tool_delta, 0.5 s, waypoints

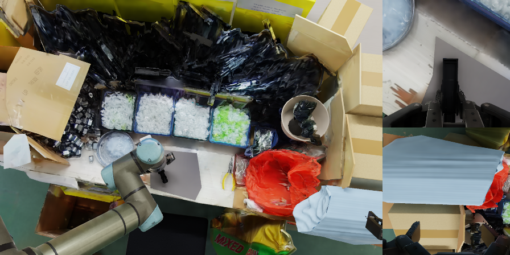R 502 883 -2, 5 89 46, -99 -1 11, 87. L -122 1255 178, 0 100 0, 91 0 42, 24. Camera 1293, 0 97 26, 100 0 0

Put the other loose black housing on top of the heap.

L577606359475514453476
